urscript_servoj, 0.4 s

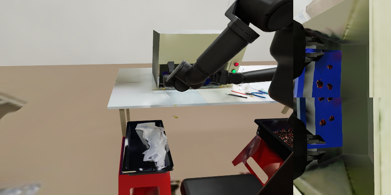R joints -40 -3 61 -44 -49 -8 -36, 637 -43 59, 93 -2 -37, -2 -100 0, 27. L joints -24 28 -28 -59 38 1 10, 633 343 56, 93 6 -37, 6 -100 0, 26. Camera -414 577 495, 86 -6 -51, -7 -100 0
servoj([-0.6926, -0.0455, 1.0583, -0.7634, -0.8624, -0.1390, -0.6355]) # right
rq_move(191) # right
servoj([-0.4236, 0.4889, -0.4828, -1.0276, 0.6634, 0.0184, 0.1697]) # left
rq_move(192) # left

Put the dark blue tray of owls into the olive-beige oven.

servoj([-0.6912, -0.1638, 1.1515, -0.9905, -0.9426, -0.1022, -0.7517]) # right
rq_move(164) # right
servoj([-0.3461, 0.5588, -0.4651, -1.2160, 0.7048, 0.0796, 0.2200]) # left
rq_move(165) # left
